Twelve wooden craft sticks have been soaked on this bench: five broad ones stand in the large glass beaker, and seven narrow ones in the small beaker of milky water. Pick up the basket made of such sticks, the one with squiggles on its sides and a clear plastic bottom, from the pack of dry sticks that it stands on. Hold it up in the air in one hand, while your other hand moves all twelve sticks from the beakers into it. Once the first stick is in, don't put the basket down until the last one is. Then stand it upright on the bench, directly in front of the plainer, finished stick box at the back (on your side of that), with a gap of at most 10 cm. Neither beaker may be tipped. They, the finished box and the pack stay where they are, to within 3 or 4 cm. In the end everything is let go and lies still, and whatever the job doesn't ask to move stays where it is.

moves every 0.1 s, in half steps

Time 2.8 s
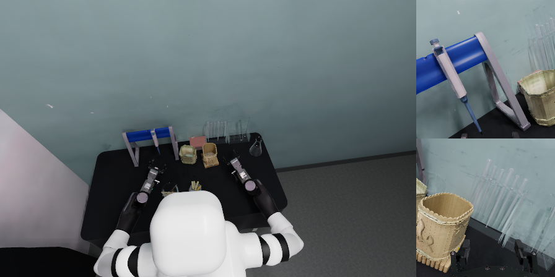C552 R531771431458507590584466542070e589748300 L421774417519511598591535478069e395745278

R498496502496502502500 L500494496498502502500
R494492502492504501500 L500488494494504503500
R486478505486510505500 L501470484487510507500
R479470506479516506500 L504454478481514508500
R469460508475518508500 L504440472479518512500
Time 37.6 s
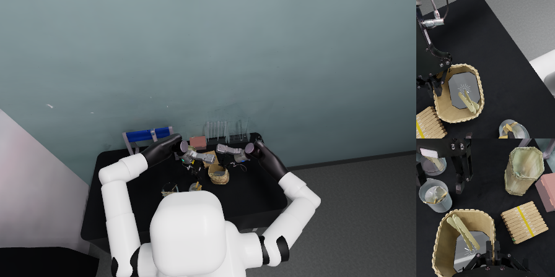C552 R515763408435574516512490599003e601709331 L489759388539592492468505405055e413673338

L469526483497514534500
L481516490498508520500
L485512493499508516500
L481516490498510520500
L485518489498510520500
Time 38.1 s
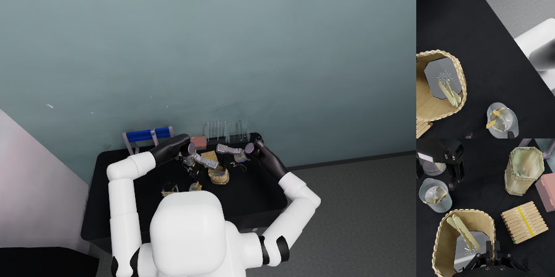C552 R515763408435574516512490599003e601709331 L484764385519597487459496409055e421670340

L487512493499506514500
L488510495499504512500
L488510495499504510500
L491510493499504510500
L488510495499504510500e522488502
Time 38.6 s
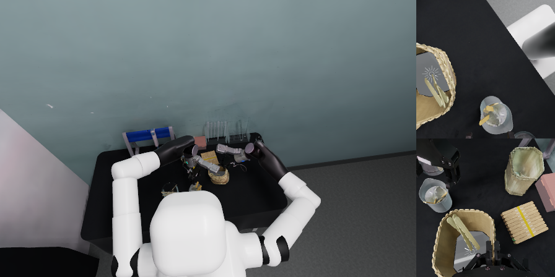C552 R515763408435574516512490599003e601709331 L481767383509599486456491411055e425670341

L490510495499504512500e524488502
L492506499501504508500
L496502498
hold
hold
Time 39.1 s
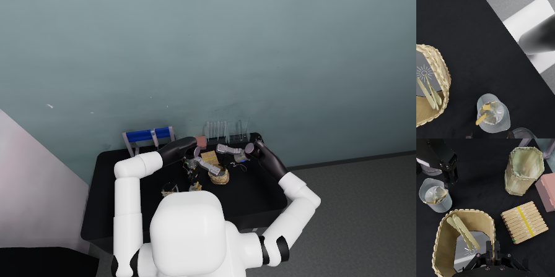C552 R515763408435574516512490599003e601709331 L480768382505599486454489412055e427669341

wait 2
L500510500
L500520500
L500540496500502502500
L502554494
L505550490
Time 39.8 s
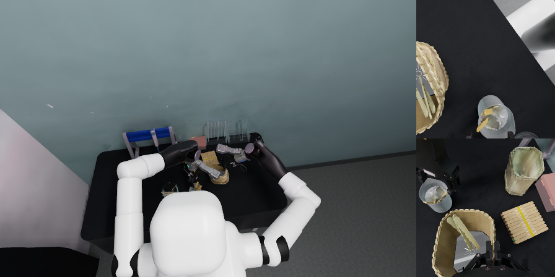C552 R515763408435574516512490599003e601709331 L480774383504599487454490412055e428672342

L503538492
L502528496
L502524496e494526503
L502514496e494520502
L502504494
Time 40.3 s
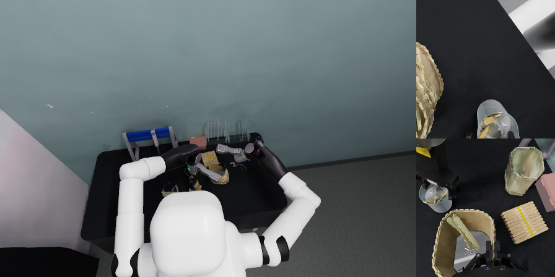C552 R515763408435574516512490599003e601709331 L480781382504599486454490412055e428677343

L500500498498500498460
L502500498498500498460
L502500498498500500460
L502500496500500500476
L502500498500500500490
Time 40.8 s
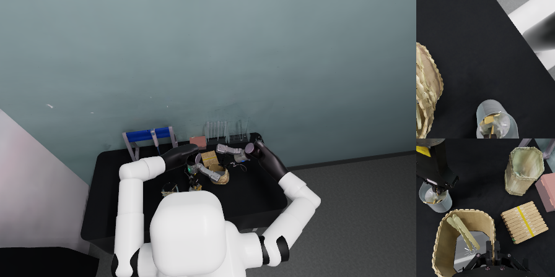C552 R515763408435574516512490599003e601709331 L480781382504599486454490412003e428677343

hold
hold
hold
L500490496504500498498
L498478494506500495498
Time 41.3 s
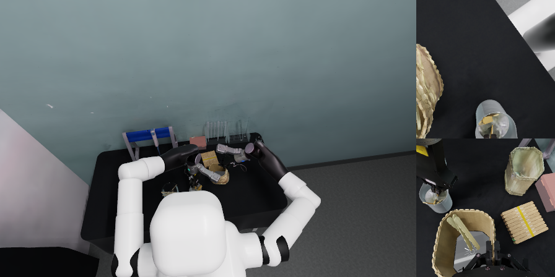C552 R515763408435574516512490599003e601709331 L481780381505599487453491412002e425675342

L495450490515498489499
L491426487523496484500
L490406479530496480500
L488400477532496479500
L488402475530496478500
